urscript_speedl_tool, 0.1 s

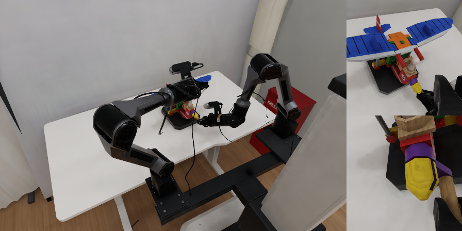R 142 761 773, -59 60 54, 80 34 50, 14. L 65 497 702, 10 55 83, 98 -22 2, 15. Camera 840, 0 68 73, 100 0 0

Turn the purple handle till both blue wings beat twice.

speedl(in_tool([0.055, 0.011, -0.051, 0.00, 0.00, 0.00]), a=5) # right
rq_move(227) # right
speedl(in_tool([0.000, 0.000, 0.000, 0.00, 0.00, 0.00]), a=5) # left
rq_move(216) # left
